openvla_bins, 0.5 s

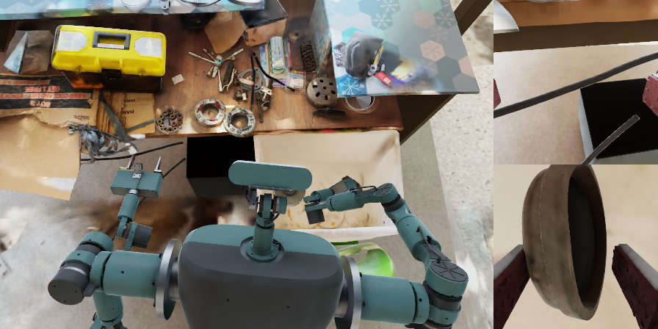R 428 104 1415, 71 -7 70, -58 50 64, 47. L -358 -16 1207, 8 -76 64, 100 8 -3, 86. Camera 1100, 1 -35 -94

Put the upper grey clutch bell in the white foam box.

128 130 132 128 128 128 4 128 128 128 128 128 128 255
